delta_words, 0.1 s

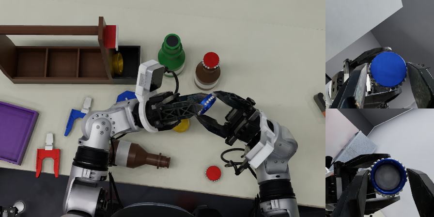R 76 731 193, -80 -55 24, 56 -56 61, 43. L 67 733 198, 82 -57 1, -50 -72 -48, 43. Camera 967, 0 97 25, 100 0 0

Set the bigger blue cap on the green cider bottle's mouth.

R right 0 open 15 L right 0 close 4
